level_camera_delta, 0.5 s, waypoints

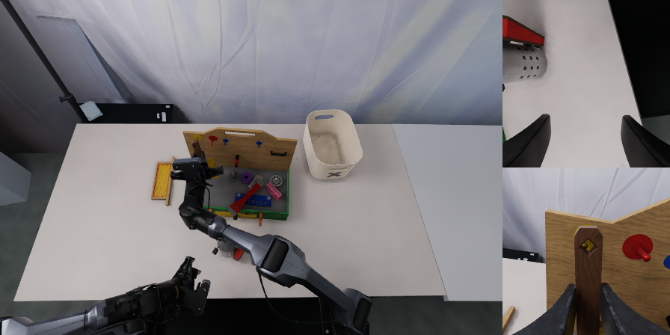R -155 777 463, -3 23 97, 99 -13 6, 20. L -153 871 89, 27 93 26, -28 34 -90, 61. Camera 988, 2 88 48, 100 -2 0

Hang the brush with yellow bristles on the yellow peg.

R496506498499499500480 L500500501500500501501
